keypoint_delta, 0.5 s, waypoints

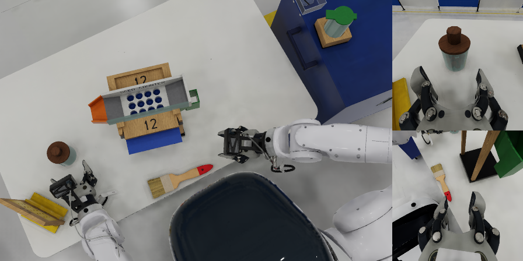R 74 1148 194, -82 57 5, 6 0 100, 50. L -383 1252 138, -50 26 83, 86 0 52, 99. Camera 1299, 0 98 20, 100 0 0

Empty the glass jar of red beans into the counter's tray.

R500500500501500504500500496 L484508526503500501495500497
